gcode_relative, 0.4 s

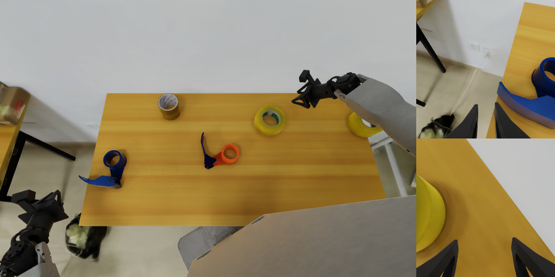R 429 -559 91, 52 25 -82, 43 -90 0, 54. L 504 421 161, 81 -17 -56, -21 -98 0, 17. Base. Head -29 68. Camera 184 24 852, 33 -18 -93, -50 -87 0

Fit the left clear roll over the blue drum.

T1 G91 G1 X-6.4 Y58.9 Z14.6 A-0.7 B0.8 C-0.7 S54.3
T2 G91 G1 X0.0 Y0.0 Z0.0 A0.0 B0.0 C0.0 S16.9
